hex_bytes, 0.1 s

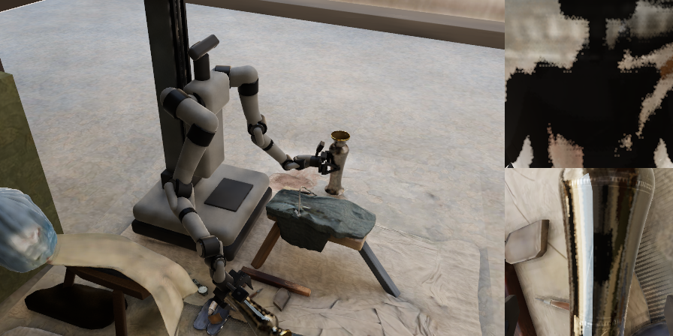R -36 1239 1013, 55 83 3, -64 45 -62, 89. L 415 1190 1775, 96 -4 -27, -27 -1 -96, 75. Base. Camera 1372, 0 56 83, 100 0 0

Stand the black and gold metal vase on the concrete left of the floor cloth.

7DA84987A7E97F482801C7C87FD8038008008009AC800800800
